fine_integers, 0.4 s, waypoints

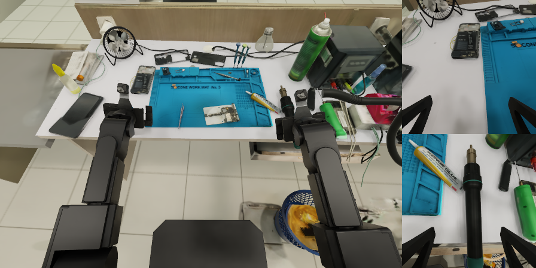R 540 -270 83, 68 -21 -70, -1 -96 28, 84. L 608 268 71, 84 8 -54, 1 -99 -12, 99. Base. Camera 218 26 569, 50 1 -87, 0 -100 -1
53998,-27021,8257,26734,1400,10535,8373,60844,26811,7145,-26573,767,-14484,9892,0,0,0

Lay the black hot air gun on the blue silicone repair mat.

53998,-27029,8258,26729,1392,10548,8330,60844,26786,7141,-26585,759,-14491,9892,1879,385,0
